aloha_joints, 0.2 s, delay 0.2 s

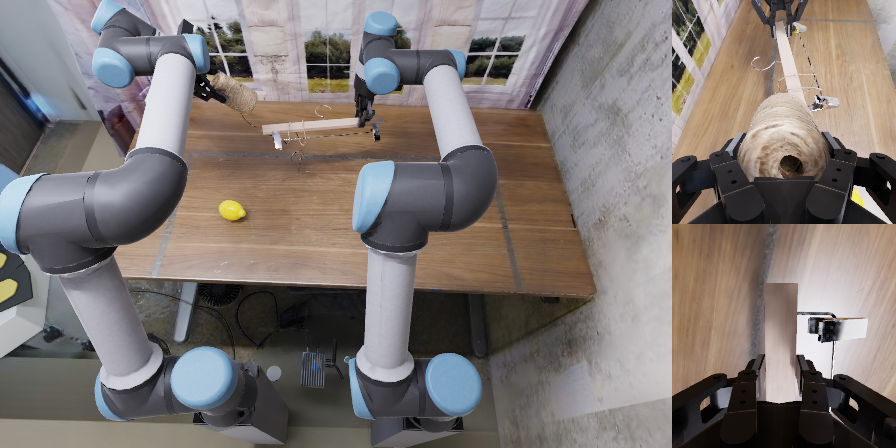R joints -178 -55 62 -96 -84 79, 719 -68 233, -2 10 -99, -98 -22 0, 27. L joints -173 -64 67 -93 -135 92, 681 293 361, 8 -71 -70, -99 -10 -2, 64. Camera -152 -6 1080, 52 0 -86, 2 -100 1
[-3.020, -1.111, 1.165, -1.621, -2.360, 1.606, 0.75, -3.112, -0.967, 1.087, -1.671, -1.467, 1.381, 0.32]

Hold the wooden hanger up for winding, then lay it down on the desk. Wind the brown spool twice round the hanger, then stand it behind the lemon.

[-3.035, -1.131, 1.216, -1.652, -2.259, 1.629, 0.29, -3.129, -0.962, 1.145, -1.733, -1.478, 1.340, 0.00]
